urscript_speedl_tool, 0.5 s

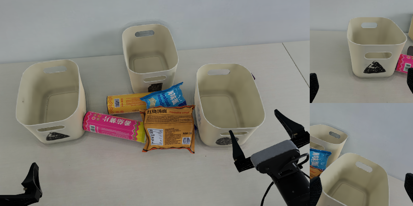R 234 488 275, -25 7 97, 87 -41 26, 105. L -333 537 178, -14 29 95, 98 -7 16, 105. Camera 728, 0 82 57, 100 0 0

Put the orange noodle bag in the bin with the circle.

speedl(in_tool([0.016, -0.039, 0.034, 0.25, 0.01, -0.49]), a=5) # right
rq_move(1) # right
speedl(in_tool([0.000, 0.000, 0.000, 0.00, 0.00, 0.00]), a=5) # left
rq_move(0) # left
